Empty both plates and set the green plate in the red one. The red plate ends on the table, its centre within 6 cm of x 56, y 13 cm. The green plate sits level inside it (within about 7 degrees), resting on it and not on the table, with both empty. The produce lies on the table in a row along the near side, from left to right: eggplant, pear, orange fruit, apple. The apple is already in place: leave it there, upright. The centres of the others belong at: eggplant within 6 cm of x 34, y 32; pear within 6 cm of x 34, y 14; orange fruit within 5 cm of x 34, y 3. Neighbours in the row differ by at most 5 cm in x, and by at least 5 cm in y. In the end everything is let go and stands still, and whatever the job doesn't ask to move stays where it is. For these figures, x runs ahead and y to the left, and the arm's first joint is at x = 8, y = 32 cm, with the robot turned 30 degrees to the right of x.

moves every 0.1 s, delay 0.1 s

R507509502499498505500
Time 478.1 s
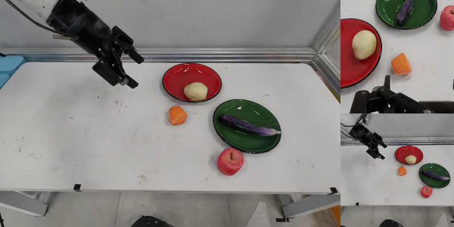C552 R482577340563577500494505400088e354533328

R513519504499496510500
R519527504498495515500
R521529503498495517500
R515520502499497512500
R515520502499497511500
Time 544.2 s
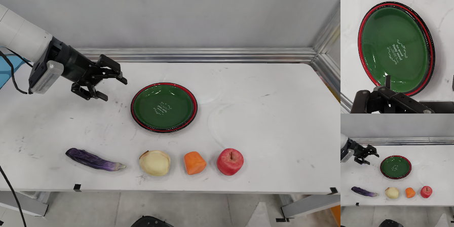C552 R461600348559579515423561481087e335559317

R500501498
R500501498
R499501498
R499501498
R500501499
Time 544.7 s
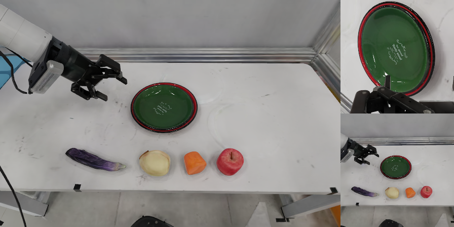C552 R460600348559580515423561481087e335559317

R500502499
R500502498
R500502498
R499502499
hold
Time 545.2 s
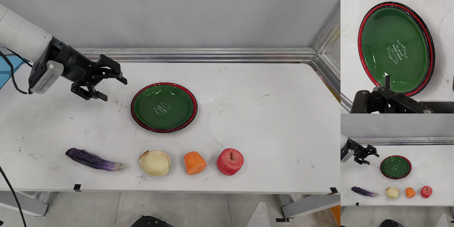C552 R461600348559580515423561482087e335559317

hold
hold
hold
hold
hold
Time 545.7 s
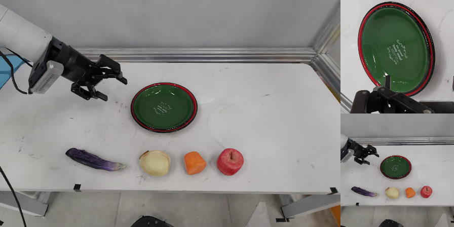C552 R461600348559580515423561482087e335559317

done
